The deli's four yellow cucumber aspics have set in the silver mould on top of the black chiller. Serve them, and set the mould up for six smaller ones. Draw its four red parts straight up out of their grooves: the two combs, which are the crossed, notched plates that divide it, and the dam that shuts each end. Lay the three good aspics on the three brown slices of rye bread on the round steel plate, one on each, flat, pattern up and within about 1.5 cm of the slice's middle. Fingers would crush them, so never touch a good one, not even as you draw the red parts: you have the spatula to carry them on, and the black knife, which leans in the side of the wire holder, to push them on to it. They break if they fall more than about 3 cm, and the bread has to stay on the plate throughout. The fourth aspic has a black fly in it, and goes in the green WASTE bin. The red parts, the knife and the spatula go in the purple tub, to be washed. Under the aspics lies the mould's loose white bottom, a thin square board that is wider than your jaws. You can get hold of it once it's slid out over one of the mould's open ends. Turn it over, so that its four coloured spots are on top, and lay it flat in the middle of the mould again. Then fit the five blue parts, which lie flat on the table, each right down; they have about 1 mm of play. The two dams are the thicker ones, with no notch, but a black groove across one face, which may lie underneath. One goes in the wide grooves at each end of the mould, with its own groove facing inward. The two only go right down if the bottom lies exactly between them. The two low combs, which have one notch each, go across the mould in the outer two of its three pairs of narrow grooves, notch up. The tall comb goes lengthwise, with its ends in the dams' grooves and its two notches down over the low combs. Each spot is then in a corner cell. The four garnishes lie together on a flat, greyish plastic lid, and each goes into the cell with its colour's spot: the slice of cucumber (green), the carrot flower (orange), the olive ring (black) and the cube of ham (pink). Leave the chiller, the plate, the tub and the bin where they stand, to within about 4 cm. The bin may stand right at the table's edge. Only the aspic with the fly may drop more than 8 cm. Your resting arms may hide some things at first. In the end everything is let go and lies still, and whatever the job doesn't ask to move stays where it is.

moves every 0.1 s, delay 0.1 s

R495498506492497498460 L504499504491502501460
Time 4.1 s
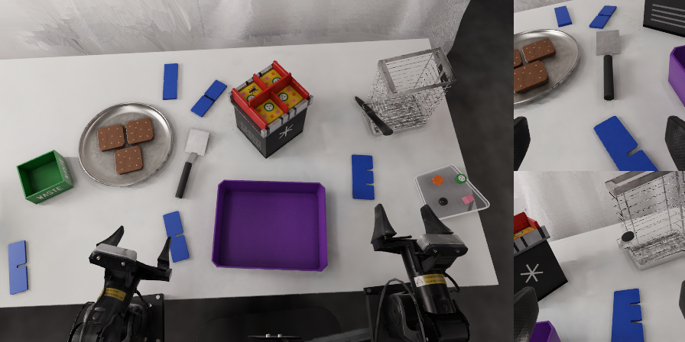C567 R567677304492516598597523504099 L433692296515545588597510478099

R490495512485495496460 L507498508483503502460
R480488523479490493460 L517491519476507503460
R474483531477487491460 L525484529474511503460
R466480540478483489471 L536480541477514502471
R463479545480482488487 L542479548481516502487
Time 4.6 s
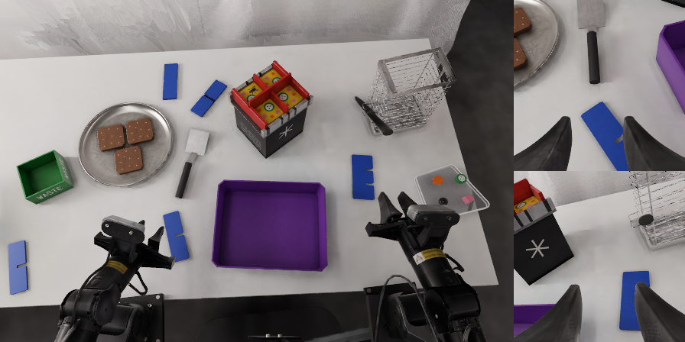C567 R561674311483540590598518510032 L438691301519569569594506468032

R460478548484480488500 L547479550486516500500
R459478548487480489500 L548480551490516499500
R458478548491480491500 L548480551494515498500
R458478548494480492500 L548480551496515497500
R458478548496480493500 L549479551499514496500
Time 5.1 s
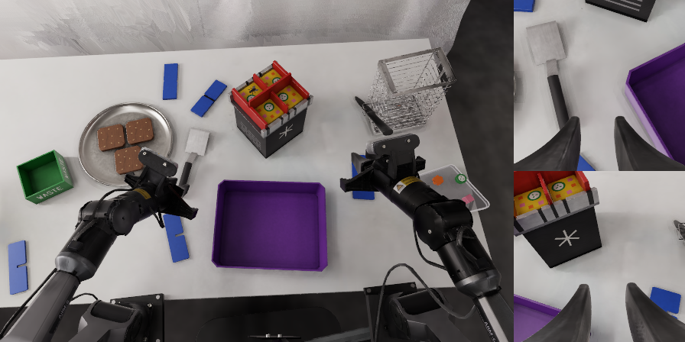C567 R545666330470561573594507533025 L454684323531581550586499448025

R458479548498480493500 L549478550500514496500
R460478544500481495500 L549478550502513495500
R463480540501483496500 L549478550503513495500
R469484532501486497500 L549479550505513494500
R474487526502488497500 L550478550506513494500
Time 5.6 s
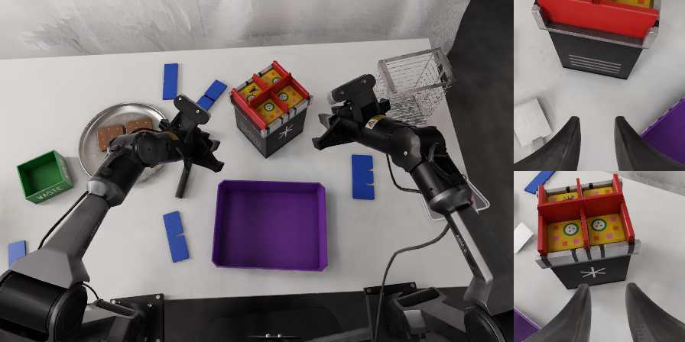C567 R529658349458565563584501554025 L472676346544578545575496434025

R484492515501492498500 L548479546507513494500
R491495507501495499500 L545480543507512494500
R495497502 L538483534506510494500
R497498500 L532485527505508495500
R497498500 L521490514503506497500
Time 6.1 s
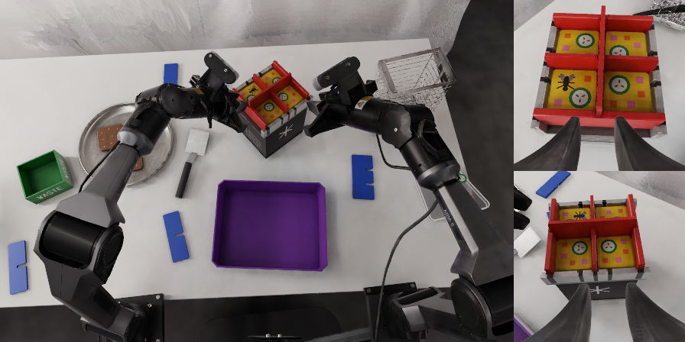C567 R525656354455566560579499561025 L487670366555570545565499424025

R497498500 L513493505502504498500
R498498501 L508496499500502498500
R498499501 L507496498
L506496498
L506496498
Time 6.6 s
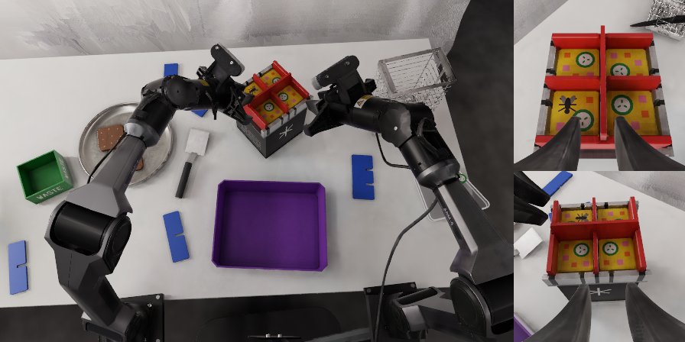C567 R524656354454565560579499562025 L490669369557569545562499422025

L505496498
L504498498
L502499499
hold
hold
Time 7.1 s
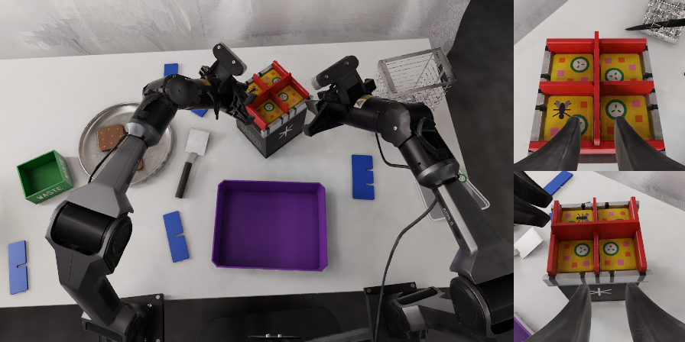C567 R524656354454565560579499562025 L491668369559568544561498421025

hold
L507508506
L514515511
L519520515
L519521516502499500500
L517518516
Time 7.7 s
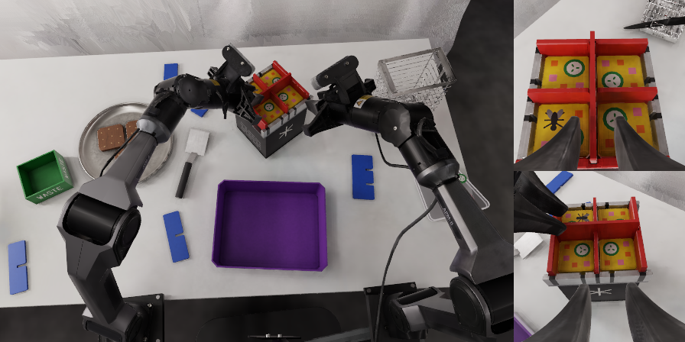C567 R524656354454565560579499562025 L496673371559569543560498420025

L515515516
L509508512
L503502507
L500498504501498499476
L499497504501498499476
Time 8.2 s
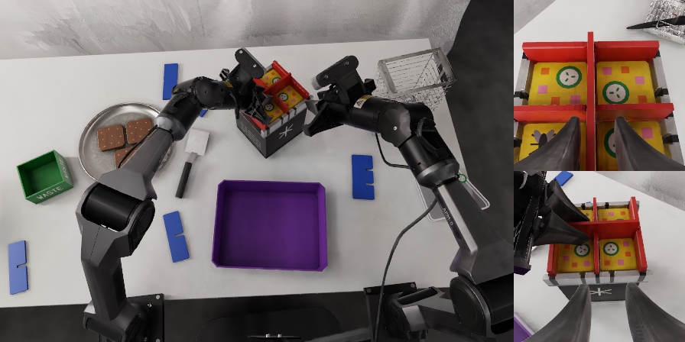C567 R524656354454565560579499562025 L501679375559568543560498420018

L499497504501498500489
L501498500
L500498500
L500498500
hold
